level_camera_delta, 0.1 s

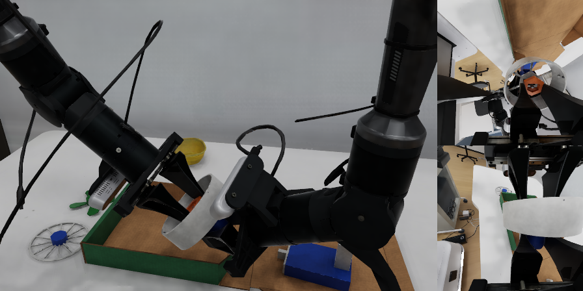R -2 334 400, -70 52 50, 42 -26 87, 34. L -41 296 407, 73 68 -11, 39 -26 88, 35. Camera 435, 0 45 89, 100 0 0

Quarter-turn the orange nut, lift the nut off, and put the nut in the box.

R498499499500500500466 L500500500500500500465
